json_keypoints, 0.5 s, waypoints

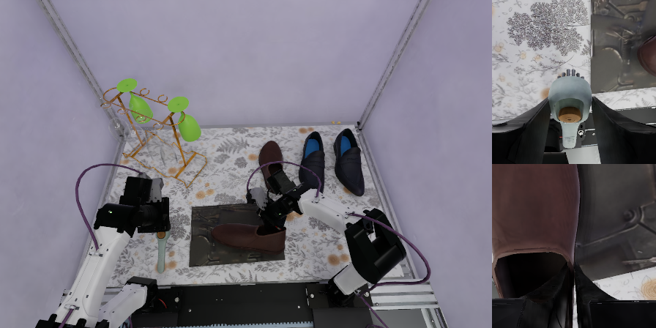R 216 -85 75, -4 55 -83, 89 -36 -28, 5. L 196 258 170, 42 -10 -90, -1 -99 11, 43. Camera -123 -7 973, 56 -1 -83, -2 -100 0
{"right": {"points": [220.0, -151.2, 175.0, 204.5, -80.5, 78.4, 226.6, -89.5, 71.5]}, "left": {"points": [145.4, 270.3, 278.2, 195.5, 226.9, 173.4, 196.3, 289.2, 166.7]}}

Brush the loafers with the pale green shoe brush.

{"right": {"points": [207.1, -140.0, 213.1, 216.4, -69.6, 115.8, 234.1, -78.6, 113.1]}, "left": {"points": [147.6, 310.8, 262.8, 198.0, 274.1, 159.8, 199.6, 293.6, 155.6]}}
